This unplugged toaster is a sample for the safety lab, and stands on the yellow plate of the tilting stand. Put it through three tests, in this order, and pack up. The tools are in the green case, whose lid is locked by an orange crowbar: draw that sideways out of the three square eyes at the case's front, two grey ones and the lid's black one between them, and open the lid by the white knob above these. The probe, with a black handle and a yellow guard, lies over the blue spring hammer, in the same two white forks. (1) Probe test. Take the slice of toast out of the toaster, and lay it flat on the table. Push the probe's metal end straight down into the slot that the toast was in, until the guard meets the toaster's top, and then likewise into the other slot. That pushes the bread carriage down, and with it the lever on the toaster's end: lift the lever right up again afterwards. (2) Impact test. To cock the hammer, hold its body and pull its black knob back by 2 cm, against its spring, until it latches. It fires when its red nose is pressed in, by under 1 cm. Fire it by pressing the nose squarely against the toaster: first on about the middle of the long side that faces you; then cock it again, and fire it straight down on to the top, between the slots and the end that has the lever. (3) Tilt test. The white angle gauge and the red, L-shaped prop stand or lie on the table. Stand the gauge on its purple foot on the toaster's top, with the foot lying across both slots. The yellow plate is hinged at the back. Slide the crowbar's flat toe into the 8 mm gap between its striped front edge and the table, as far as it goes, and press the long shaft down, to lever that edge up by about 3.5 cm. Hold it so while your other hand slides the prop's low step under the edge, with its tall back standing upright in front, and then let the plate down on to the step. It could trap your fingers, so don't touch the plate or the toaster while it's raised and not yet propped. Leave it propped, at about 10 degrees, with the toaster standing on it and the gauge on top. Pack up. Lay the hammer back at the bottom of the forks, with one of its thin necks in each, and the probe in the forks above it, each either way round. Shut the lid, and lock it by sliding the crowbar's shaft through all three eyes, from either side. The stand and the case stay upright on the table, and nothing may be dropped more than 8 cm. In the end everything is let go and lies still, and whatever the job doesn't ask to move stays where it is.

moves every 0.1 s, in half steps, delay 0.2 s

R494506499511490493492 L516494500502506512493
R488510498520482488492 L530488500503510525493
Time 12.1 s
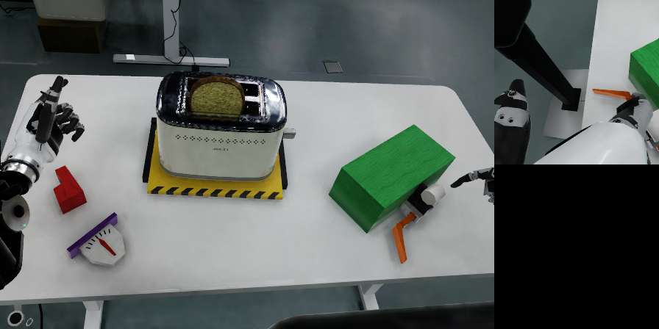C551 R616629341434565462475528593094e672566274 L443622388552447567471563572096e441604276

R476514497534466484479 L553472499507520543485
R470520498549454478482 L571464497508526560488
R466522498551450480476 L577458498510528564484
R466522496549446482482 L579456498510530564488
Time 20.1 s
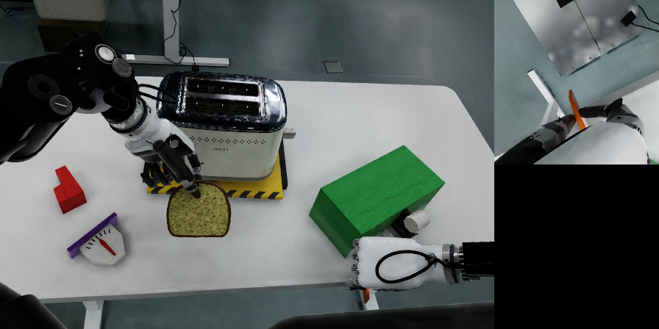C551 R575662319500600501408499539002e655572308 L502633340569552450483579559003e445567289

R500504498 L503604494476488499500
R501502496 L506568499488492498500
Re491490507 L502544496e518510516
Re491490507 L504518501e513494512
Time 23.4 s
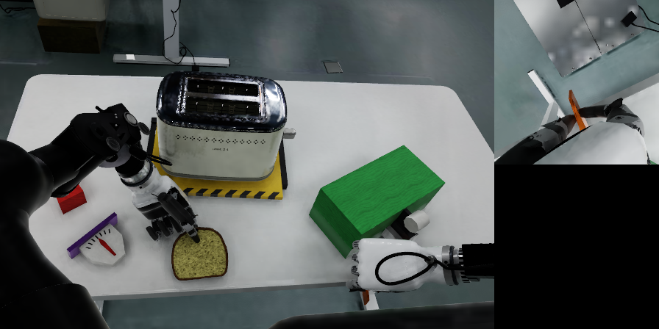C551 R575662319500600500408500539002e654571309 L503659339575542449478589540012e453578299

L500500500500500500505
hold
hold
hold
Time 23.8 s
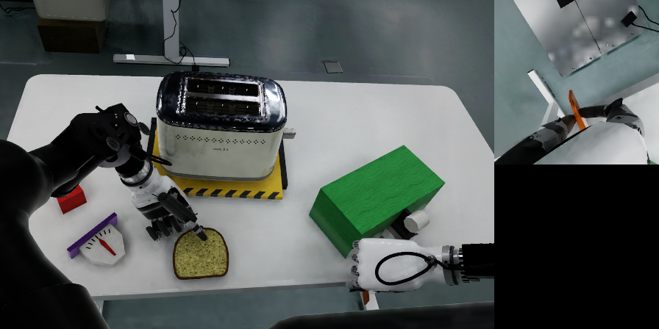C551 R575662319500600500408500539002e654571309 L503659339575542449478589540029e453578299

L491498507
L480496514
L464492526
L453488534
L468464530506488501500
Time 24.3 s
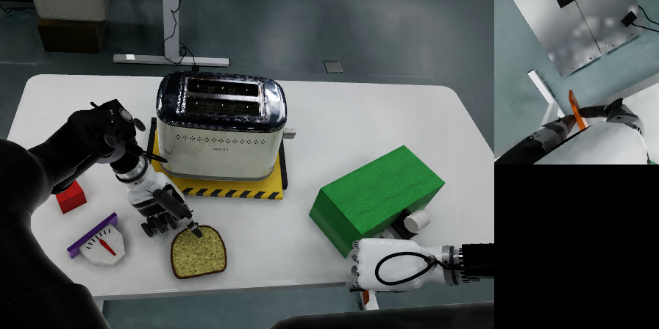C551 R575662319500600500408500539002e654571309 L499658342575542448478589540029e453577299

L487440521508478501500
L538438499500476484507
L587452483492474469507
L612466472483470463509
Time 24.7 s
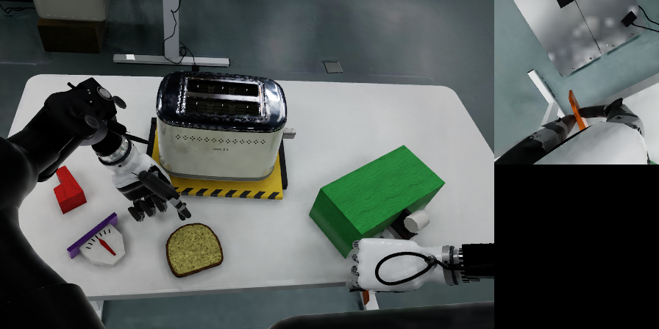C551 R575662319500600500408500539001e654571309 L498649346583539459477589539031e452574297

L612472474478466467507e500490498
L612484474474462470509e505494505
L616488477469460472507
L622494475467458472508
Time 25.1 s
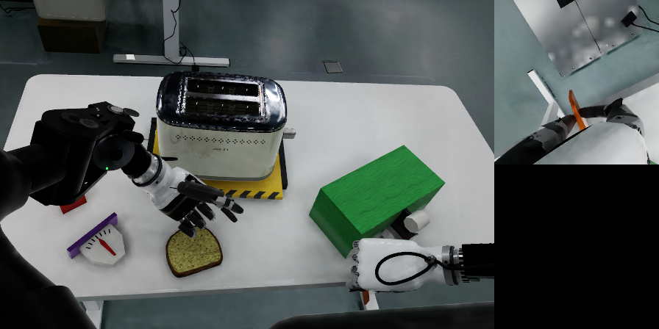C551 R575662319500600500408500539001e654571309 L522643342597511480493598521039e450573296

L624502480467458474507
L625508484469464472500
L624510490473470472500
L596512492483482478500
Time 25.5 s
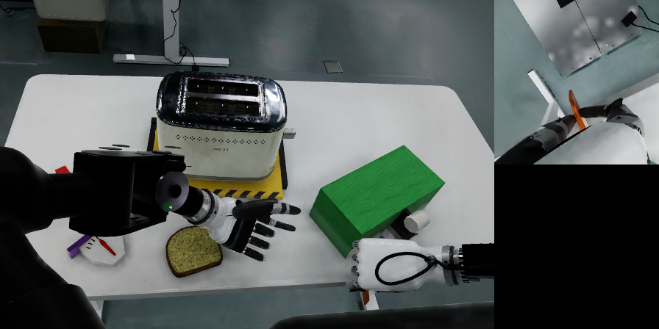C551 R575662319500600500408500539001e654571309 L547643340599490512511599498045e454579299

L567508495492492483500
L530506502497496492500
L510502499
hold
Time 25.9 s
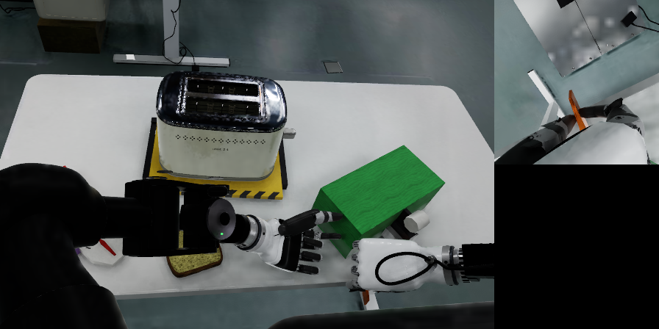C551 R575662319500600500408500539001e654571309 L561645339595479522523597492045e461588303

hold
hold
L504498502
L505498505
L507498505
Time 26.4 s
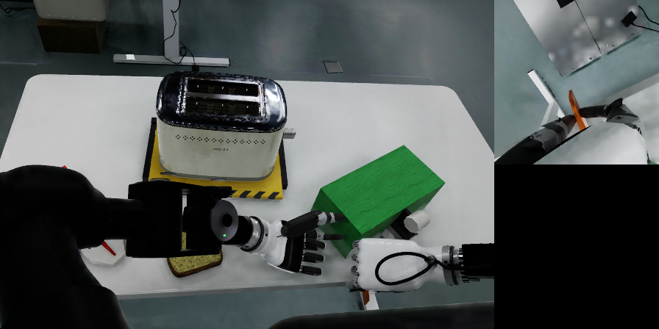C551 R575662319500600500408500539001e654571309 L562645340595479522523597492045e461589304

L507500505
L507500505
L507500507
L507498507
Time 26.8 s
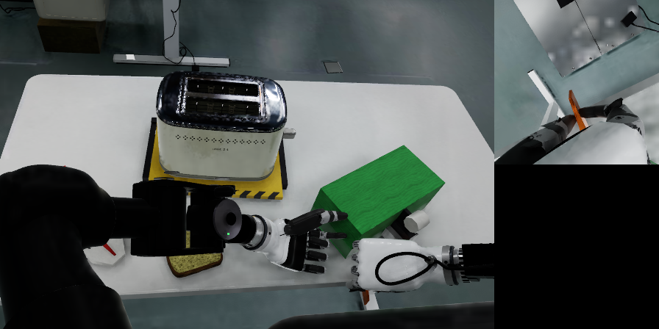C551 R575662319500600500408500539001e654571309 L563645340595479522524597492045e463589304

L507498505
Re491492507 L507498505
R500500502e491490507 L507498505
L507498507502498502500
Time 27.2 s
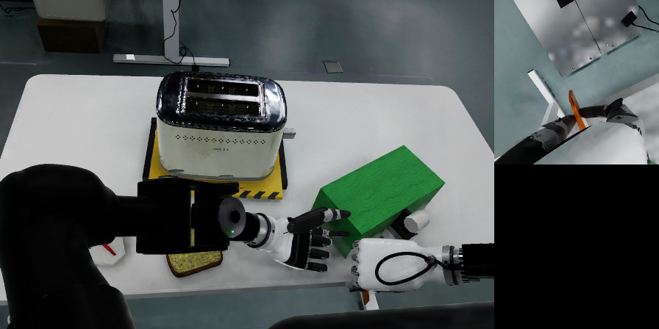C551 R575662319500600500408500539001e653571309 L565645341595479522524597492045e464590305

L507498507
R500500500 L500500500
L500500500
hold
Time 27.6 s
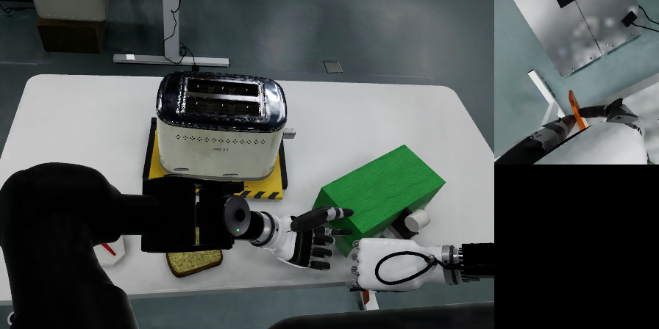C551 R575662319500600500408500539001e653570309 L566645342595480523523597492045e465590305

hold
R500500502 L505500507500504498500
R499500504 L509500511502508496500
L510500513504506497500
R499500504 L511500511502506496500
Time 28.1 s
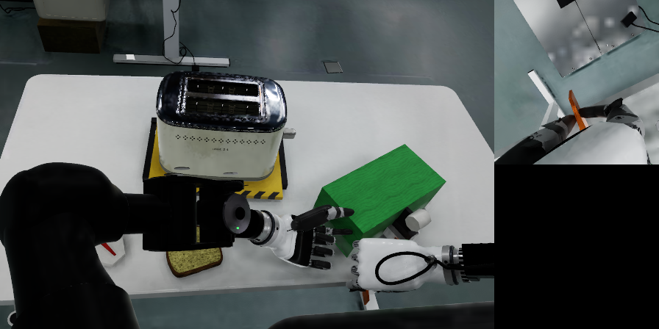C551 R575663319500600500408500539001e652570309 L566645343596478520524597492045e466590306

R500500502500498500500 L509500509502506496500
L509500509504504499500
L507500507
L507500507502504500500
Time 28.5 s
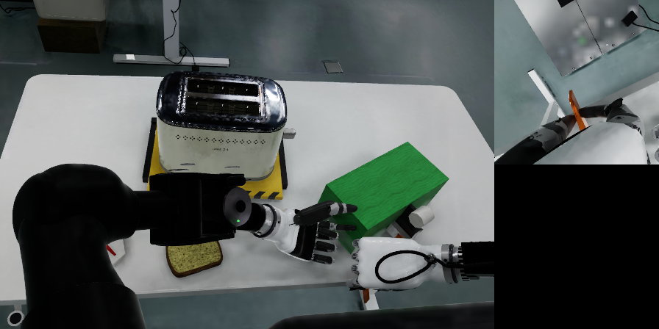C551 R575663320500600501408500538001e652570310 L568645345596476516526596493045e469592307

R498498500500498500500e491490505 L507500507
Re491490507 L507500507502504500500
R497498506 L507498507
R497498506 L507498509502504500500
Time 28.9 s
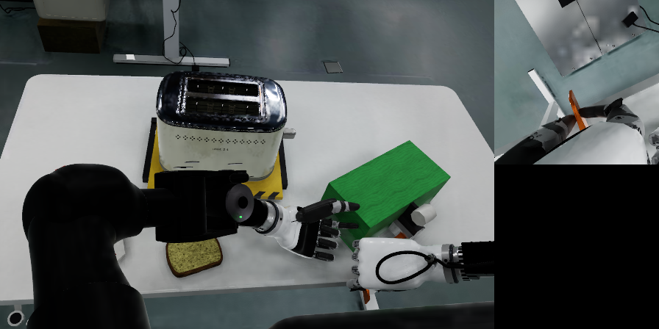C551 R575663319500600500407501537001e652569310 L569645346596475513526596493045e471592307

R499498504500498502500 L507498509
R499498504 L507498509502504500500
R501500506 L507498507502506500500
R501500506 L509498507
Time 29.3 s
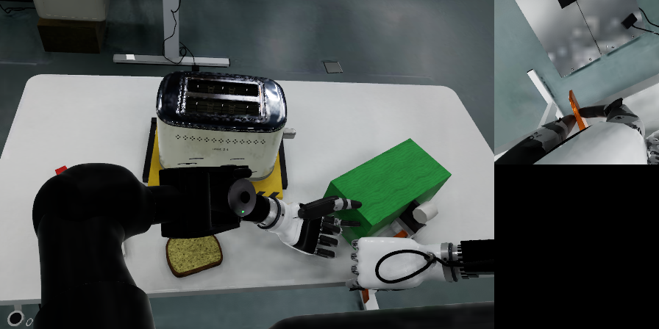C551 R575663320500600499407500536001e651569310 L571645347596475510525596493045e473593308

R501500504 L509496507502504500500
R499498504 L505496505
Re493492505 L503496504
Re493494505 L502496502
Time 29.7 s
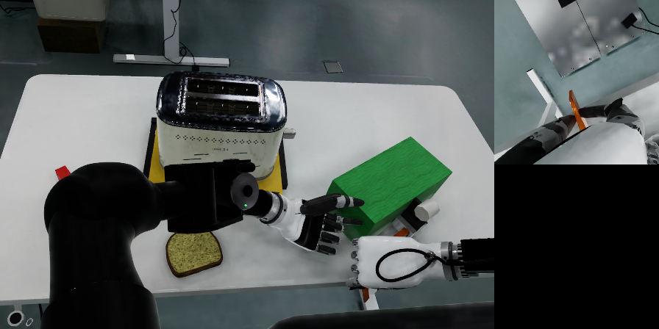C551 R575663320500600500407500536001e651569310 L572646348597476507525597493045e475593309

R499498504 L502496502
L502496502
L502496502
L502496502
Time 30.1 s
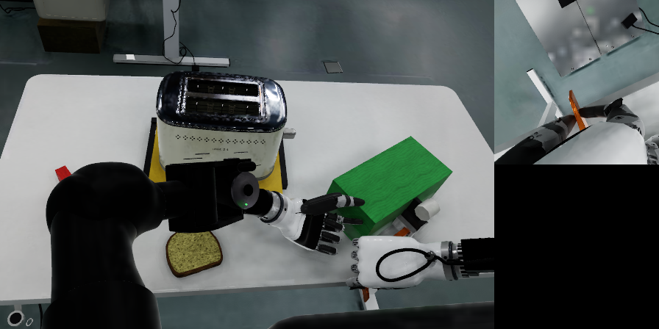C551 R575663320500600500407500536001e651568311 L572645348597476507525597493045e476593309

L502496502
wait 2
L505498507
L511500511502502502500
R502500502500498500500 L512500514
L511500511
L507500509
L507502509
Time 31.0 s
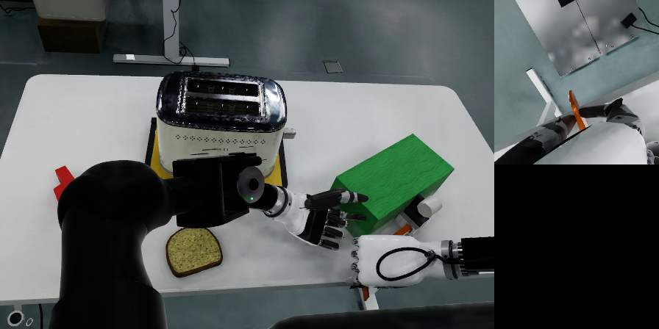C551 R575662321500600500407500536001e651568311 L574645351597477506524597494045e479593309

R502500500 L507502509
L505502507504500502500
L505502505506500503500
R500502500500498500500 L505502505506498503500
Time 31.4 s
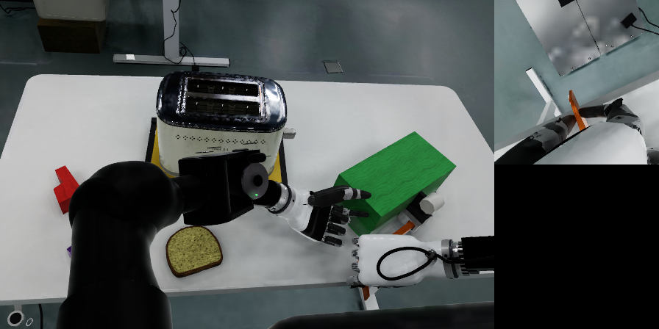C551 R575662321499600500407499535001e650568311 L575645352597477506523597494045e481593310

R500502502e491492507 L505502505506498503500
Re489492507 L505502505506498503500
R496498503 L505502505503498504500
L505504505503498504500
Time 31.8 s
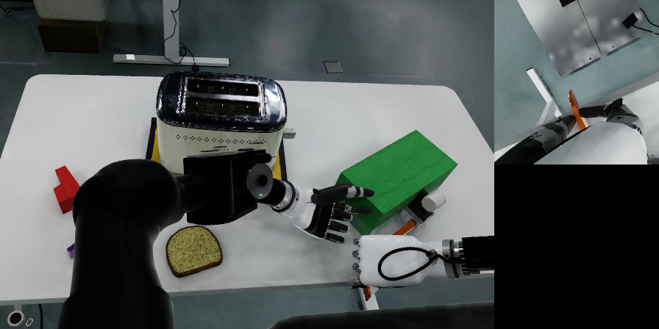C551 R576663321499600500406499535001e650567311 L577645354597478506522598499045e482593310

R500500500 L506504503506500503500
R500500500498498500500 L506504503506500503500
L505504505506498503500
L504504502
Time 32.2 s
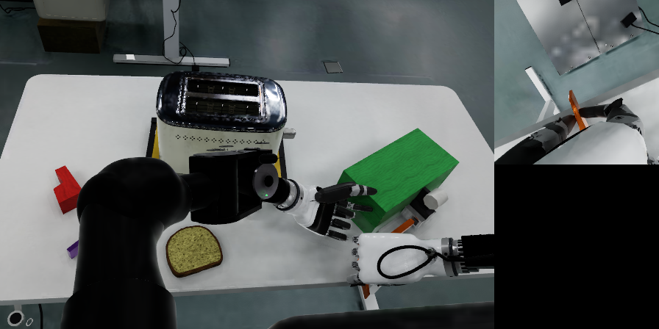C551 R576662321499600500406499534001e649566311 L578645355598480506520598503045e483592311

hold
L498504498
L498504498
L498504498
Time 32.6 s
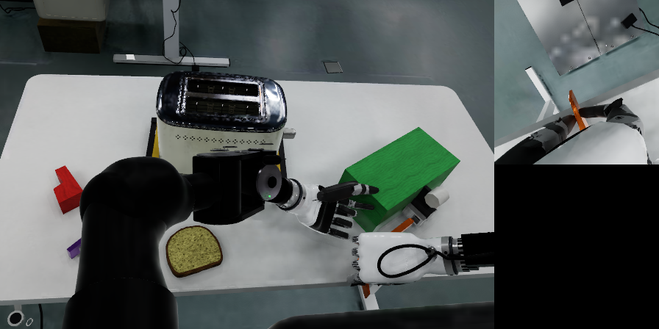C551 R576662321499600500406500534001e650565311 L579645355598480506520598505045e481591310

L498504498
L498504498
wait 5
R500490498 L487496492
R499478494 L474492483
R495448495494506503500 L434484483501496510500
R492422499487514506500 L401476485502494518500
R479396523474530515500 L379468497505488525500
R471384541461544521500 L372470504504484531500
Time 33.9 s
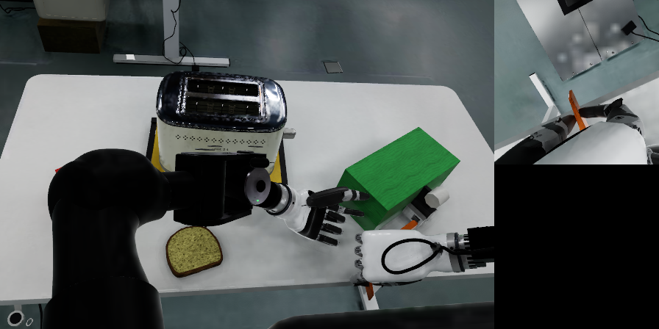C551 R574653319498600492408501538001e652561308 L567643350599487508513599504045e472585308

R467388554463550523500 L372468504504480531496
R467398550461550523500 L374466504504476531500
R468416546460550525500 L373466500502474529500
R466428546462552525500e509504493 L375464500503472525500
